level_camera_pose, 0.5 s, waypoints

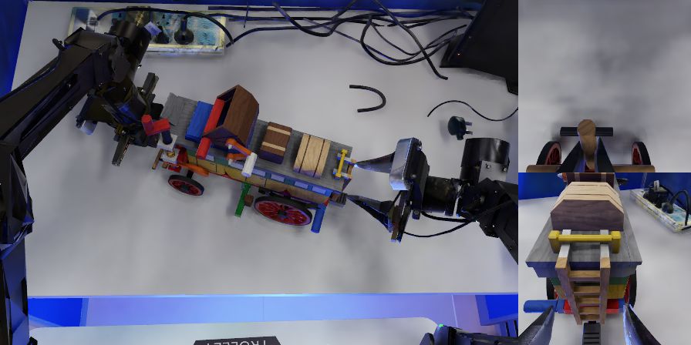R 199 727 288, -90 32 29, 31 1 95, 56. L -137 807 388, 24 97 -8, 30 0 95, 10. Camera 856, 5 92 38, 100 -6 0
R550682322410532529531501595056 L466702347524597492530500595010

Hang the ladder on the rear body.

R555680319409530528529501596056 L466702347524597492530500595000
